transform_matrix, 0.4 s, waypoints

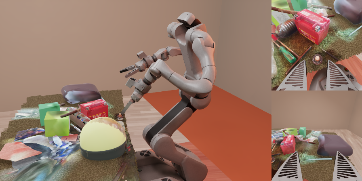R 352 -260 202, 93 -1 -36, -1 -100 -1, 119. L 460 78 72, 48 -32 -82, -56 -83 -1, 68. Camera 982 1680 816, -33 -88 -34, -94 35 0
right matrix: 0.359 -0.011 0.933 0.352 -0.010 -1.000 -0.008 -0.260 0.933 -0.006 -0.359 0.202; gripper: 0.119
left matrix: 0.671 -0.564 0.482 0.460 -0.465 -0.826 -0.319 0.078 0.578 -0.009 -0.816 0.072; gripper: 0.068

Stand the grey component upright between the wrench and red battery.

left matrix: 0.674 -0.565 0.476 0.482 -0.464 -0.825 -0.322 0.060 0.575 -0.004 -0.818 0.027; gripper: 0.061
